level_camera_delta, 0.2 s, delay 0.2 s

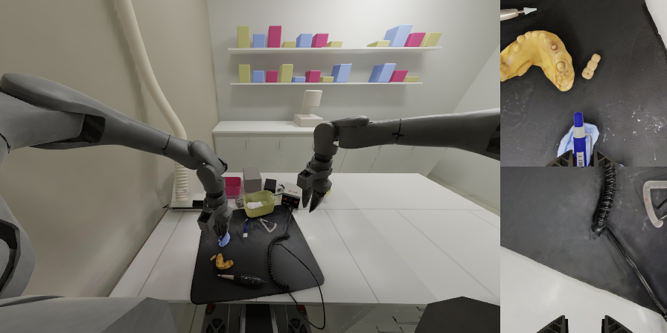R 256 467 442, 0 100 0, -53 0 85, 23. L -128 570 382, -2 100 1, -95 -2 31, 10. Base. Camera 646, 0 50 86, 100 0 0

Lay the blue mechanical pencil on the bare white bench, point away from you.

R500500500500500500499 L377521481501470501490
